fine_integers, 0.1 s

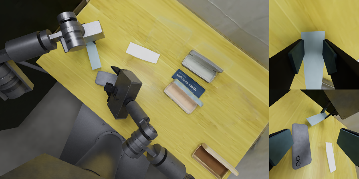R 362 75 131, 39 66 -64, 87 -5 48, 82. L 485 242 58, 11 8 -99, 61 -79 0, 33. Camera 304 -44 812, 8 3 -100, 37 -93 0
36248,7457,13070,-17824,-20589,-12501,8161,48507,24222,5846,-29229,-10016,-2023,3268

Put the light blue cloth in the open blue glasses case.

36251,7474,13082,-17821,-20589,-12505,8200,48501,24222,5843,-29229,-10018,-2017,2790
